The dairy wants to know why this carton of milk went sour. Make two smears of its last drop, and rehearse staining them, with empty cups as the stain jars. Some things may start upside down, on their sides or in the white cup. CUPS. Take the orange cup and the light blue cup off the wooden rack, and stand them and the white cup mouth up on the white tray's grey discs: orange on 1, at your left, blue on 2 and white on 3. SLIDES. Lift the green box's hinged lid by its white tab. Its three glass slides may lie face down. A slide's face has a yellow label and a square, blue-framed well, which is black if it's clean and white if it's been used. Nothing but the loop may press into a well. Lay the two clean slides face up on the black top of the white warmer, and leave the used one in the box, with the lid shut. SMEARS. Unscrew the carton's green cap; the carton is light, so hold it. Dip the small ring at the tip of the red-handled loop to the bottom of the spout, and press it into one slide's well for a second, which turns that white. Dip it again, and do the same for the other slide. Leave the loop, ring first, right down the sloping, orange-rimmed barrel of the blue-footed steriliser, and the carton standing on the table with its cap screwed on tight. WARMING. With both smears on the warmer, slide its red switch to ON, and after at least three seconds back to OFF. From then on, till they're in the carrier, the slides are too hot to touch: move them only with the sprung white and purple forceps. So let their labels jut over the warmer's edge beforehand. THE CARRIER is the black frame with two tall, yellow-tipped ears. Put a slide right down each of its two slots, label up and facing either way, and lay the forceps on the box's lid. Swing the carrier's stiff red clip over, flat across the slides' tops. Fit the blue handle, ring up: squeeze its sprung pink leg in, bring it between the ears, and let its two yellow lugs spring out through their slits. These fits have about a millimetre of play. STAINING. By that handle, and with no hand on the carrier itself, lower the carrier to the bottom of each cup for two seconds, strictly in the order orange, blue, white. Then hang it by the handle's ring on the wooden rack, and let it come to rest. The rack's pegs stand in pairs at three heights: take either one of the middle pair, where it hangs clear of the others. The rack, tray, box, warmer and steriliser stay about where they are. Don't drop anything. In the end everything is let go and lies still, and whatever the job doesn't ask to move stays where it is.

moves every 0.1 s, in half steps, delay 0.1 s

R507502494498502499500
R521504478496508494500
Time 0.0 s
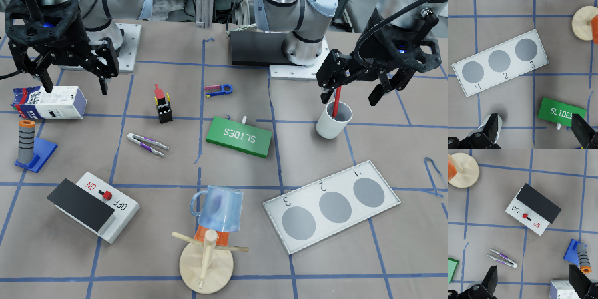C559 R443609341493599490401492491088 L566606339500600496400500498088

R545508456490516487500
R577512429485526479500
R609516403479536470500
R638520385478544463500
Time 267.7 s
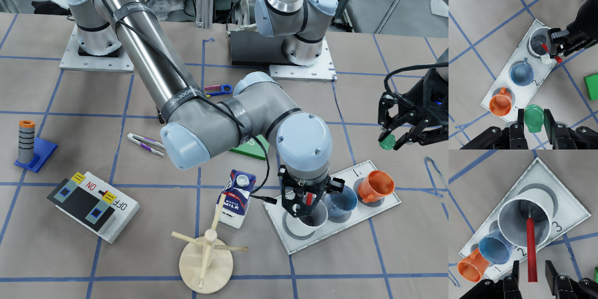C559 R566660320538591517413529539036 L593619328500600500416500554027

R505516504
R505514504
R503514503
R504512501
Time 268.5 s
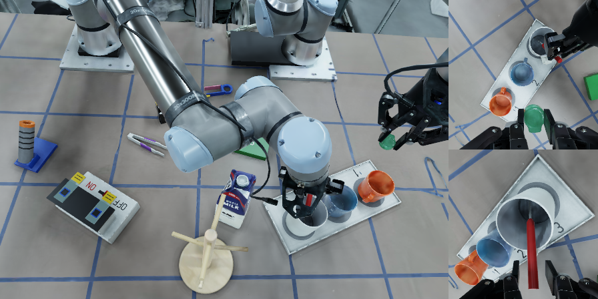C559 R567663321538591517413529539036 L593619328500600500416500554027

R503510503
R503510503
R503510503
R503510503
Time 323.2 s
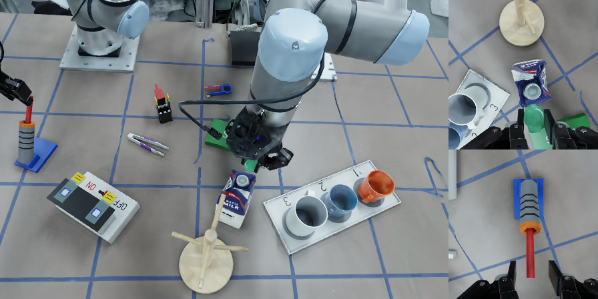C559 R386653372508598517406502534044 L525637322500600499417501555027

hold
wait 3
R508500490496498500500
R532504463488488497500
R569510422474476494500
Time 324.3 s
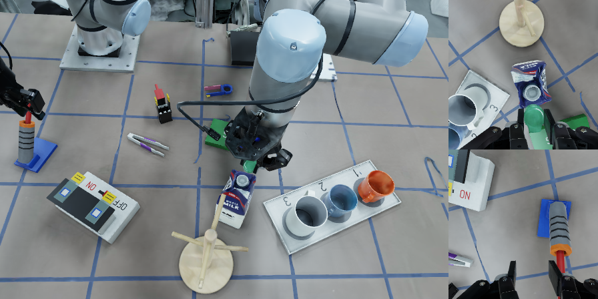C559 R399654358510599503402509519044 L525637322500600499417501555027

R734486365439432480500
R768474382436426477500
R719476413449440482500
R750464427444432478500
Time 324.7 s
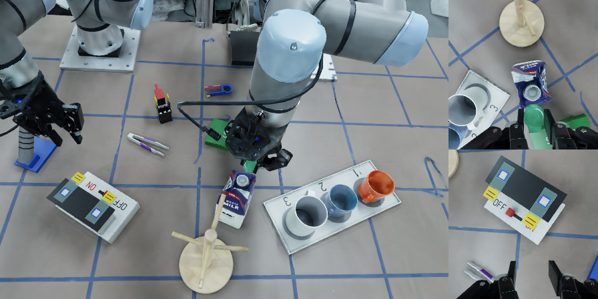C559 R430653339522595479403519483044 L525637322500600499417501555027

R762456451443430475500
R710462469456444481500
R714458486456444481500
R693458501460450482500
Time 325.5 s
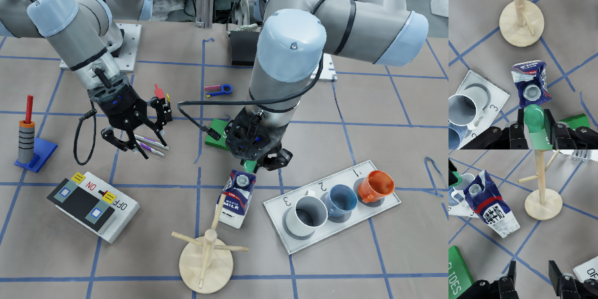C559 R475644333547581464422519440044 L525637322500600499417501555027

R518496503496494499500
R508498501
hold
hold
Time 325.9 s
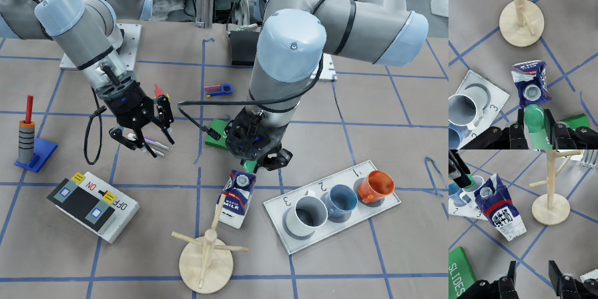C559 R478644334549579464424518437044 L525637322500600499417501555027

hold
R507504492498498499500
R531514476491488494500
R563532454480476490500
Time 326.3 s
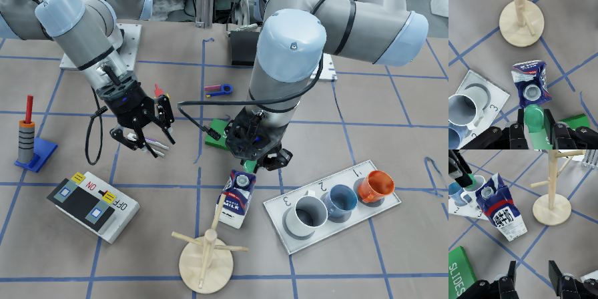C559 R478644334550579464425518437044 L525637322500600499417501555027

R598554438469462486500
R627576430460450482500
R643592436454442480500
R646600450452442479500
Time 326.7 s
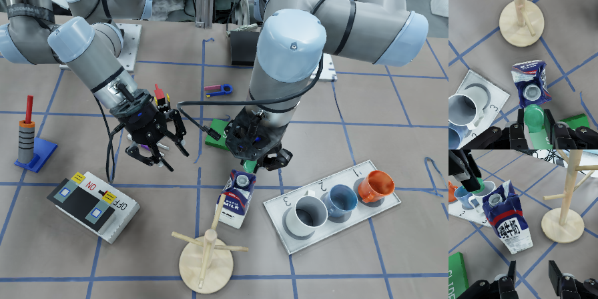C559 R491651326561571464438513423044 L525637322500600499417501555027

R633596469456446481500
R605578485463458485500
R569554495474472490500
R541532499485484494500
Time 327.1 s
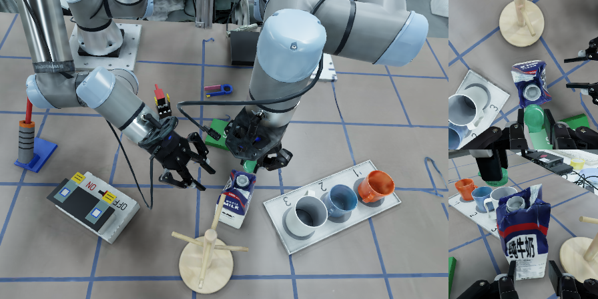C559 R506662322573560466456502410044 L525637322500600499417501555027

R522518500493492497500
R509508499
R504504500
hold
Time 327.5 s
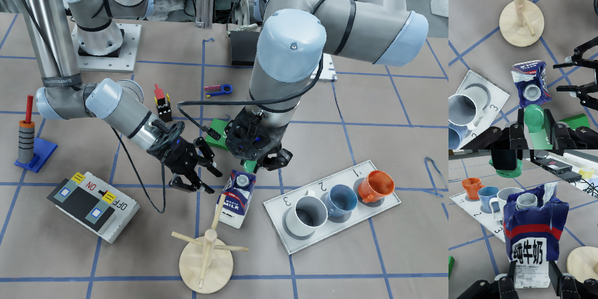C559 R509664322575557467460500408044 L525637322500600499417501555027

hold
hold
hold
R498500499500500500540
R498500499500500500540
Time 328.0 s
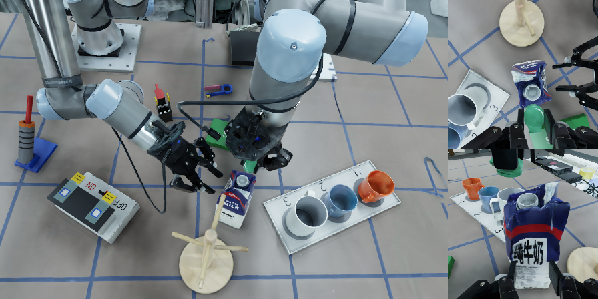C559 R509664322575557467460500408044 L525637322500600499417501555027

R498498499500500500540
R498498499500500500540
R509506495500500500533
R516510491500500500516
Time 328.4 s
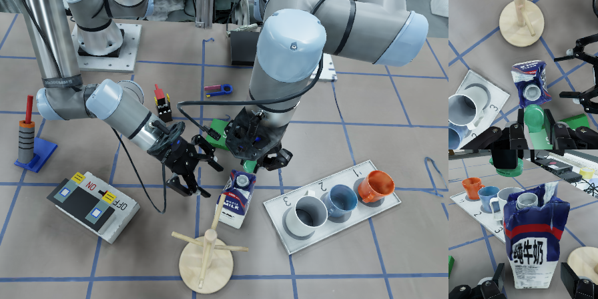C559 R509664322575557467460500408078 L525637322500600499417501555027

R524516488
R525518491
R526518489
R525518491
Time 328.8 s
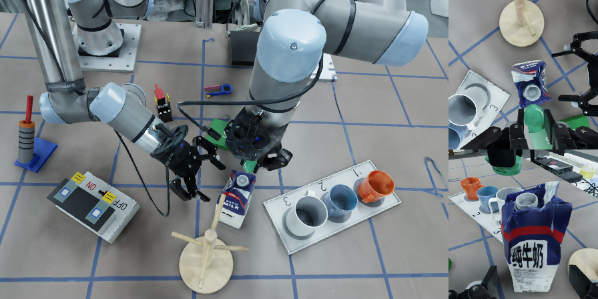C559 R511666321575557467460500408088 L525637322500600499417501555027

R525518491
R523518490
R523518490
R521516491
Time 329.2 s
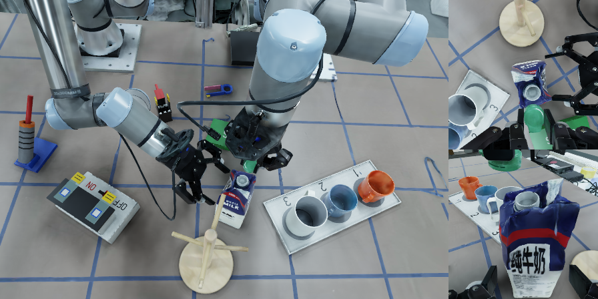C559 R514667320575557467460500408088 L525637322500600499417501555027

R520514493
R517512494
R516512493
R515510495
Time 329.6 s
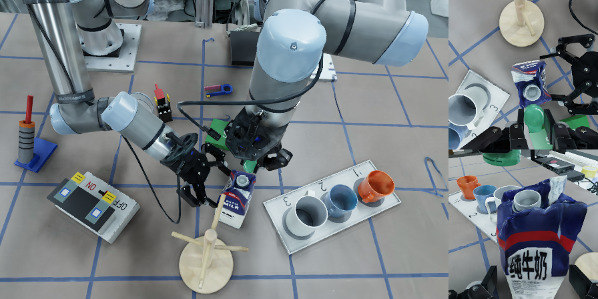C559 R516669319575557467460500408088 L525637322500600499417501555027

R512510496
R510508495
R510508497
R510508497
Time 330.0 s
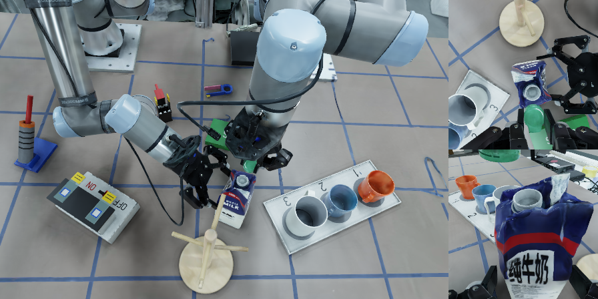C559 R517670318575557467460500408088 L525637322500600499417501555027

R510508497
R510506497
R508506497
R507506498
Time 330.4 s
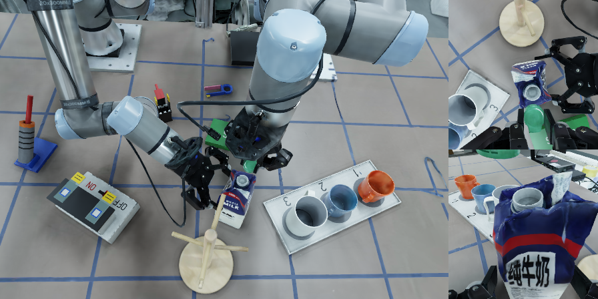C559 R518671318575557467460500408088 L525637322500600499417501555027

R507506498
R507506498
R507506498
R508506497
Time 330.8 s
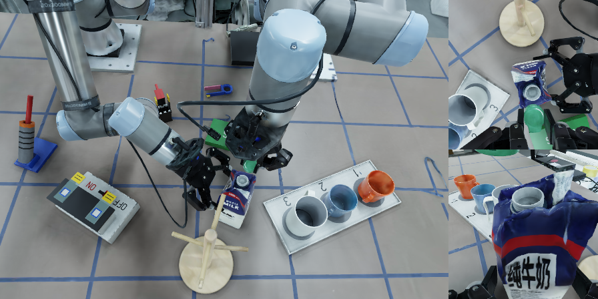C559 R519671317575557467460500408088 L525637322500600499417501555027

R508506497
R510506497
R507506498
R506504500
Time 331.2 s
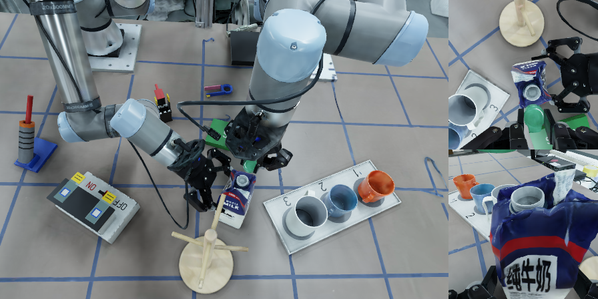C559 R520672317575557467460500408088 L525637322500600499417501555027

R504504500
R504502501
R502502501
hold
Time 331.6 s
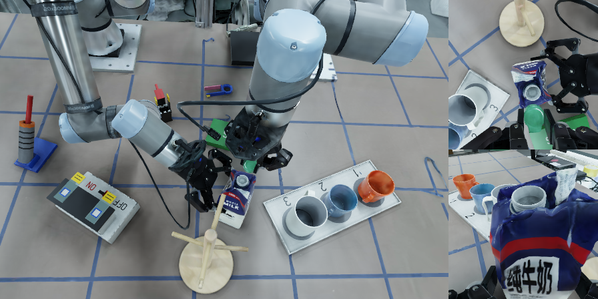C559 R520672317575557467460500408088 L525637322500600499417501555027

hold
R500500500499500502460
R500500500499500502460
R500500500499500502460
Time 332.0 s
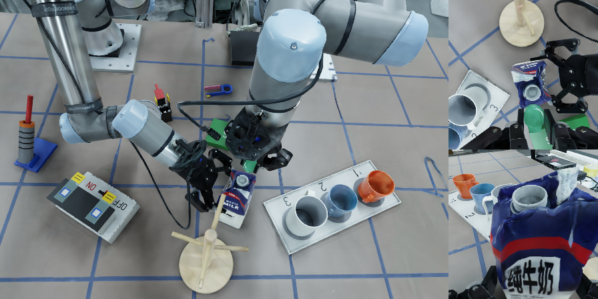C559 R520672317575558467460500408088 L525637322500600499417501555027

hold
R500498500500500500460
R500498500500500500460
R500498500500500500460
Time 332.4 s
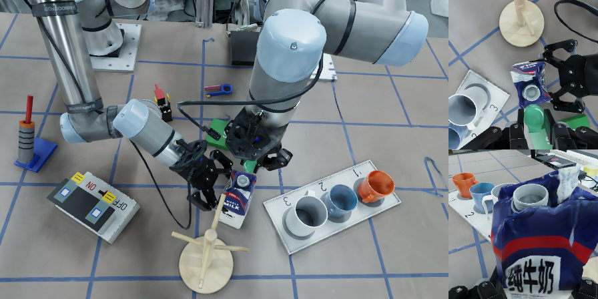C559 R520673317574558467460499408076 L525637322500600499417501555027

R500498500500500500460
L498506495
L494510489
L491516486
L490518483
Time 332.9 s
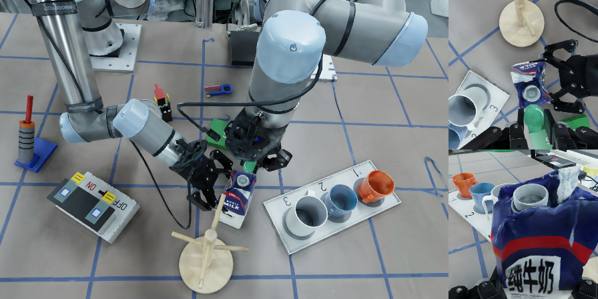C559 R520672317574558467460499408076 L525637321500600499417501555027

L490518483
L490518483
L490516483
L493512486
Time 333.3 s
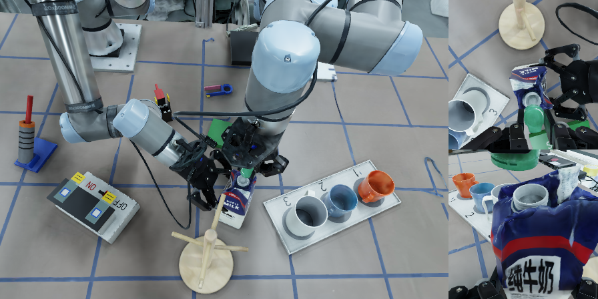C559 R520672317574558467460499408076 L524639319500600499417501555027

L494512489
L497514492
L498514495
L497514497
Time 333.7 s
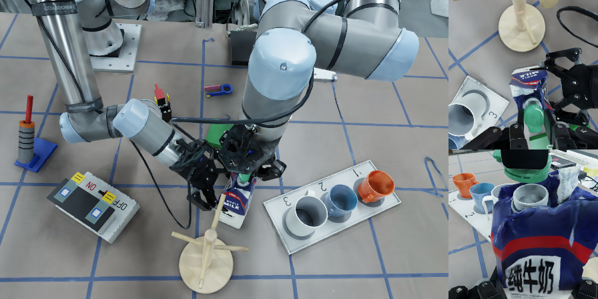C559 R520672317574558467460499408076 L523641318500600499417501555027

L498514499
L498514499
L500514500
L500514500
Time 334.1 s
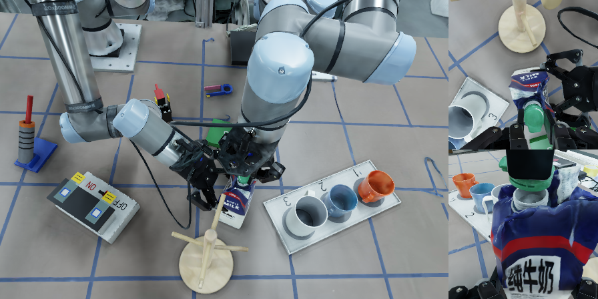C559 R520672317574558467460499408076 L522642318500600499417501555027

L500512500
L500512500
L500512500
L500512500
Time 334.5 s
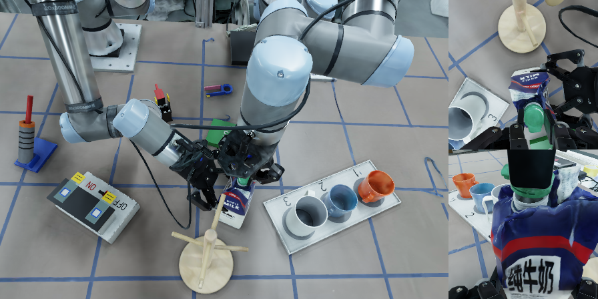C559 R520672317574558467460499408076 L522643317500600499417501555027

L500512500
L500512500
L500512500
L500512500
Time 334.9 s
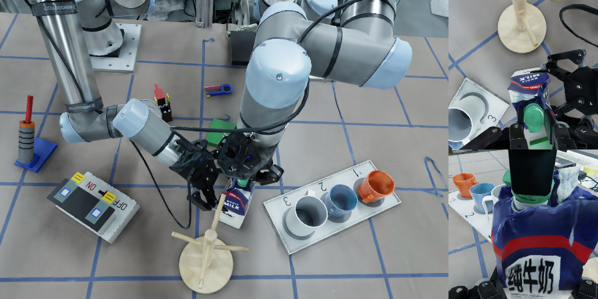C559 R520672317574558467460499408076 L522644317500600499417501555027

L500510500
L500508500
L499506502
L499506502
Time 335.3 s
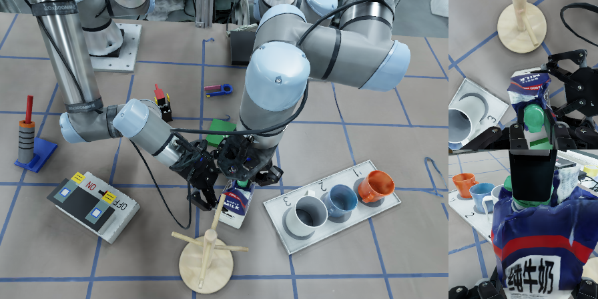C559 R520672317574558467460499408076 L522645317500600499417501555027

L499504502
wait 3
L500500500502508501490
L500500500502516501490
L500502500502532501490
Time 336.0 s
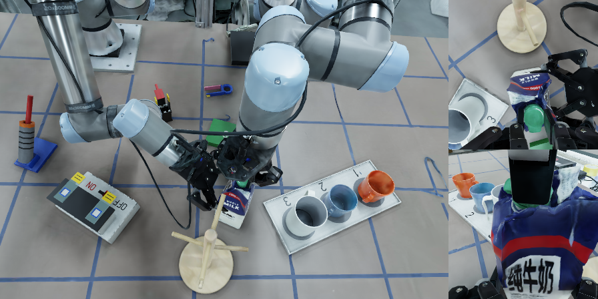C559 R520672317574558467460500408076 L522646317500600499417501556027

L500500500500542500490
L500500500500552500490
L500500500500556500490
L500500500500550500490
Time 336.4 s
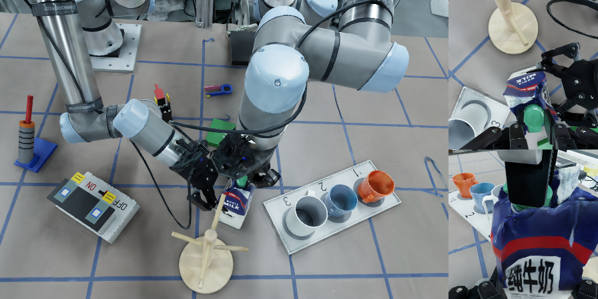C559 R520672317574558467460500408076 L522646318500600499429500570027

L501500498500544500490
L501500498500546500490
L501498498500550500490
L501498498500558500490
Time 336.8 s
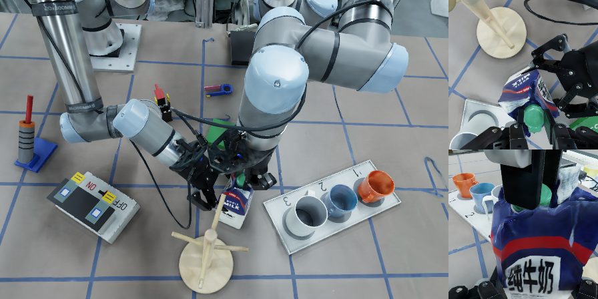C559 R520672317574558467460499408076 L522646318500600499442500582027

L501498498500562500490
L501498498500564500490
L501498498500566500490
L501498498500566500490
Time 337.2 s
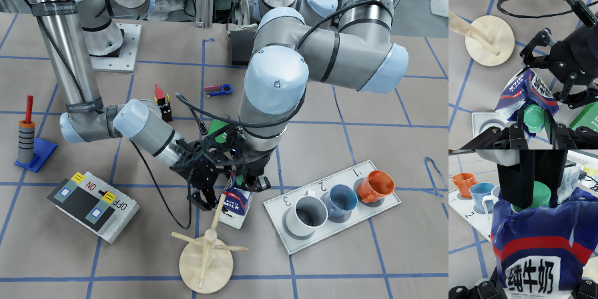C559 R520672317574558467460500408076 L522647318500600500464500593027

L501498498500566500490
L501498498500566500490
L501498498500566500490
L501498498500566500490
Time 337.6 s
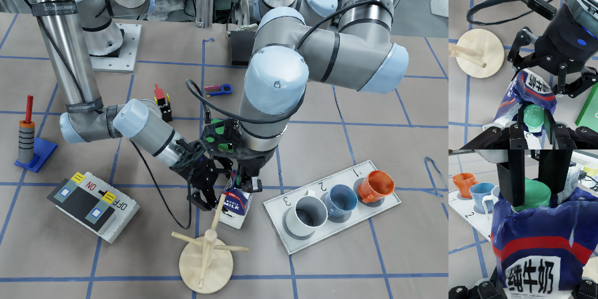C559 R520672317574558467460500408076 L522647318500600500494500600027

L501498498500566500490
L501498498500568500490
L501498498500568500490
L501498498500568500490
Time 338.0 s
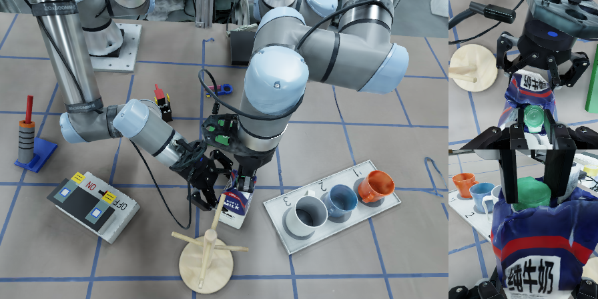C559 R520672317574558467460499408076 L522646318500600500522500598027

L501498498500566500490
L501498498500566500490
L501498498500566500490
L501498498498566499490
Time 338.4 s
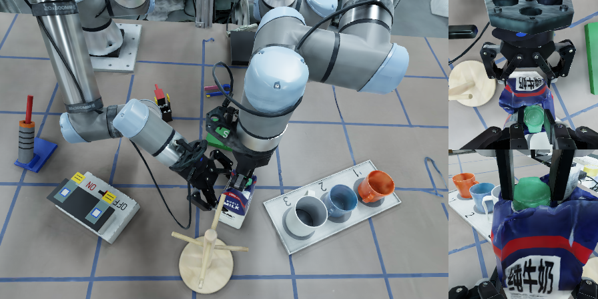C559 R520672317574558467460499408076 L522646318500600500545500589027

L501498498498566499490
L501498498498552499490
L501498498498536499490
L501496498500520500490
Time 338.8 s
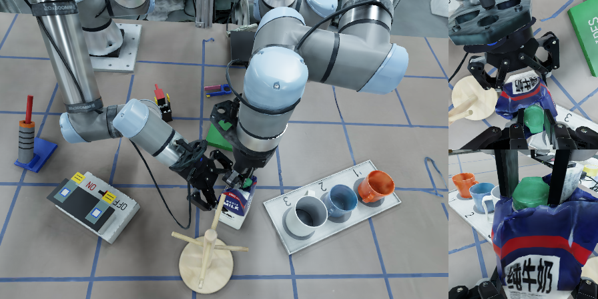C559 R520672317574558467460499408075 L522647318500600500566500575028

L501496498500510500490
L501496498
L501496498
hold
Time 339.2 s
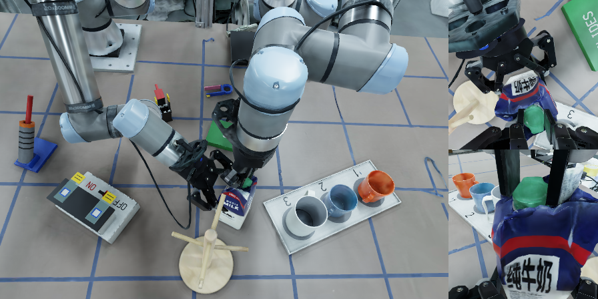C559 R520672317574558467460500408075 L522647318500600500571500570028

hold
hold
L501498498500500500514
L501498498500500500508
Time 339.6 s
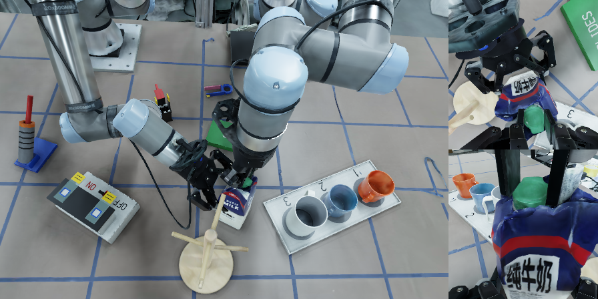C559 R520672317575558467460499408075 L522646318500600500571500570028

L501498498500500500508
L501498498500500500508
L500498500498500499507
hold
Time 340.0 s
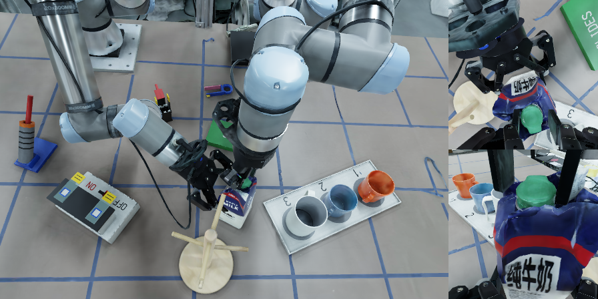C559 R520672317574558467460499408075 L522646317500600500571500570037

hold
hold
hold
hold
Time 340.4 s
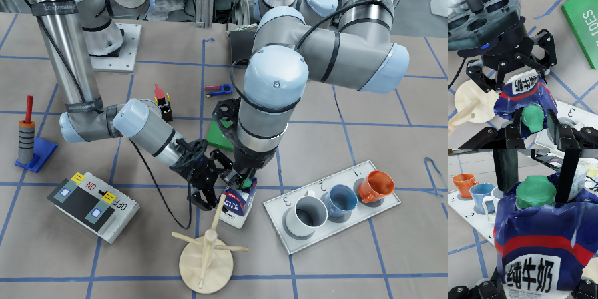C559 R520672317575558467460499408075 L522646317500600499571500570035

hold
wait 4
L501488498
L501476498
L499466497
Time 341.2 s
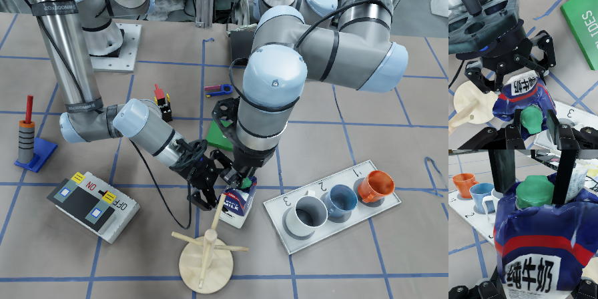C559 R520672317574558467460499408075 L522646318501600499571500570035

L499456497
L499452497
L501458498
L501468498
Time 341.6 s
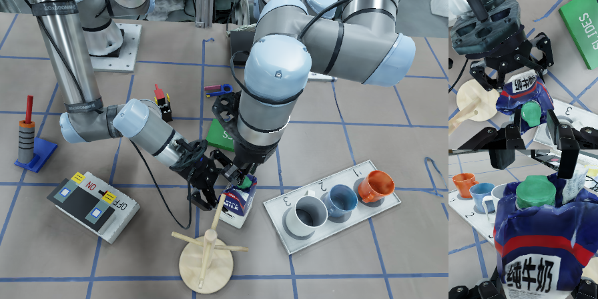C559 R520672317574558467460499408075 L522642318501600499571500570035

L501478498
L501488498
L501492498
L501496498
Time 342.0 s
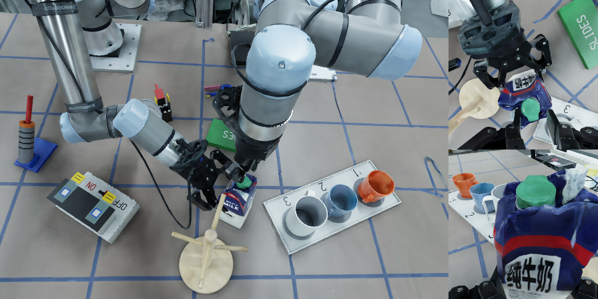C559 R520672317574558467460499408075 L522639318501600499571500570035

hold
hold
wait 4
R500500500500500500514
R500500500500500500513
